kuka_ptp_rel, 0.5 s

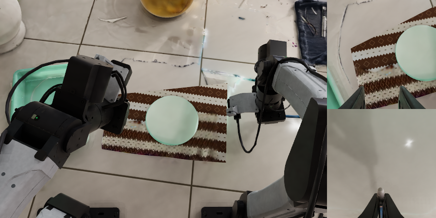R joints -9 96 55 -46 18 -100, 274 -295 45, 1 -31 -95, 100 0 1, 7. L joints -24 57 50 -49 -2 -3, 243 99 182, 53 -20 -83, -35 -94 0, 34. Camera 3 1 718, 39 -1 -92, -1 -100 1

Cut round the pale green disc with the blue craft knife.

R: PTP_REL {A1 0.25, A2 1.63, A3 -2.36, A4 4.08, A5 0.69, A6 0.31}
R: GRIP(0.0)
L: GRIP(34.8)
